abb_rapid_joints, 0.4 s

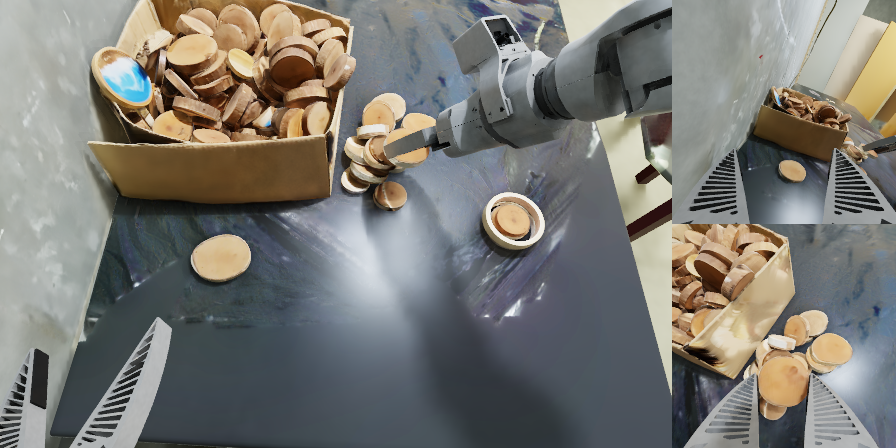R joints 15 -45 -96 -84 116 -48 -20, 649 -103 92, 38 32 -87, 38 -91 -17, 65. L joints 140 -17 -10 -167 -18 30 -12, 363 252 188, 94 -2 -34, 9 -94 32, 119. Camera 288 65 592, 43 -8 -90, -7 -100 6
T_ROB_R: MoveAbsJ [15.3,-45.3,-95.8,-83.8,115.8,-47.5,-20.5], vmax, fine, tool0;
T_ROB_R: g_MoveTo 64.8;
T_ROB_L: MoveAbsJ [140.0,-17.0,-9.6,-166.6,-17.6,30.3,-11.7], vmax, fine, tool0;
T_ROB_L: g_MoveTo 119.1;

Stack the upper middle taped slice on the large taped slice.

T_ROB_R: MoveAbsJ [15.8,-45.9,-95.6,-84.5,116.1,-47.7,-20.8], vmax, fine, tool0;
T_ROB_R: g_MoveTo 58.6;
T_ROB_L: g_MoveTo 118.5;
